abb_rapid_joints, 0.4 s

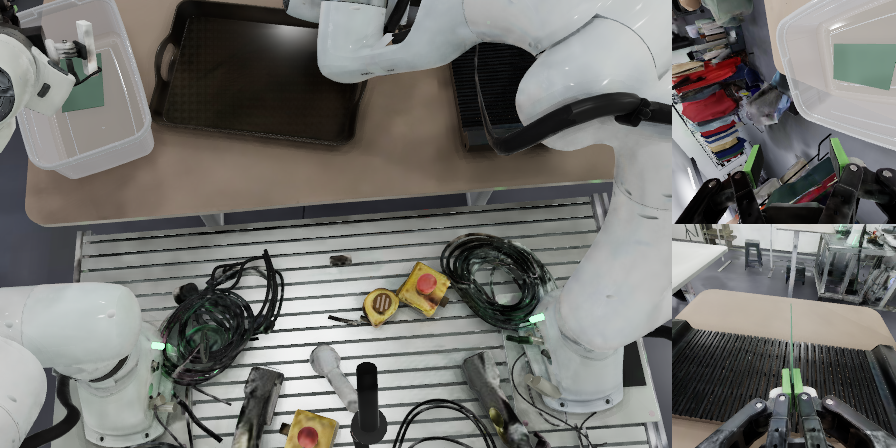R joints 26 27 16 -101 -54 76 136, 513 -259 129, 8 -91 -40, -98 -13 11, 2. L joints -1 -45 13 -164 62 163 40, 455 475 241, 72 27 -64, -65 -6 -75, 73. Camera -174 13 1043, 33 -1 -94, -7 -100 -2
T_ROB_R: MoveAbsJ [26.2,26.9,16.1,-101.0,-54.5,76.4,136.5], vmax, fine, tool0;
T_ROB_R: g_MoveTo 2.0;
T_ROB_L: MoveAbsJ [-1.2,-44.5,13.1,-164.0,62.5,162.6,40.2], vmax, fine, tool0;
T_ROB_L: g_MoveTo 73.0;

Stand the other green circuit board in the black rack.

T_ROB_R: MoveAbsJ [25.3,27.9,14.9,-101.1,-53.7,78.7,141.2], vmax, fine, tool0;
T_ROB_R: g_MoveTo 0.1;
T_ROB_L: g_MoveTo 73.4;
